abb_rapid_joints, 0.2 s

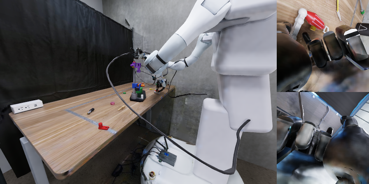R joints -25 -22 -9 -78 31 -1 60, 576 -36 440, -46 88 14, -88 -47 5, 28, tips -23 -142 244, -21 -180 244, -5 -143 145, 21 -137 143, 37 -147 131. L joints 13 18 70 -94 109 -51 1, 394 -192 27, 53 -12 -84, -23 -97 0, 26, tips -43 148 230, -42 184 228, -20 155 132, 0 156 130, 15 166 116. Camera 20 779 294, 52 -82 -26, -84 -54 0
T_ROB_R: MoveAbsJ [-24.9,-21.6,-9.0,-77.7,31.5,-0.8,60.1], vmax, fine, tool0;
T_ROB_R: g_MoveTo 28.1;
T_ROB_R: Set_thumb [-22.6,-142.1,243.9];
T_ROB_R: Set_index [-21.3,-180.1,244.2];
T_ROB_R: Set_middle [-5.1,-142.6,144.7];
T_ROB_R: Set_ring [20.6,-137.5,143.3];
T_ROB_R: Set_little [36.7,-147.4,131.1];
T_ROB_L: MoveAbsJ [13.4,17.8,70.5,-94.2,108.7,-50.5,1.0], vmax, fine, tool0;
T_ROB_L: g_MoveTo 25.9;
T_ROB_L: Set_thumb [-42.5,148.4,230.0];
T_ROB_L: Set_index [-41.7,184.3,227.9];
T_ROB_L: Set_middle [-19.8,154.7,132.4];
T_ROB_L: Set_ring [0.2,155.8,130.3];
T_ROB_L: Set_little [14.7,165.9,115.8];

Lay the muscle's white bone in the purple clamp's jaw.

T_ROB_R: g_MoveTo 29.9;
T_ROB_R: Set_thumb [-22.5,-142.2,243.9];
T_ROB_R: Set_index [-21.2,-179.7,244.0];
T_ROB_R: Set_middle [-5.0,-142.4,144.9];
T_ROB_R: Set_ring [20.5,-137.6,143.2];
T_ROB_R: Set_little [36.6,-147.5,131.0];
T_ROB_L: MoveAbsJ [13.3,17.3,71.2,-92.6,109.8,-49.5,2.3], vmax, fine, tool0;
T_ROB_L: g_MoveTo 28.5;
T_ROB_L: Set_thumb [-42.3,148.8,229.8];
T_ROB_L: Set_index [-41.6,184.1,227.8];
T_ROB_L: Set_ring [0.2,155.7,130.3];
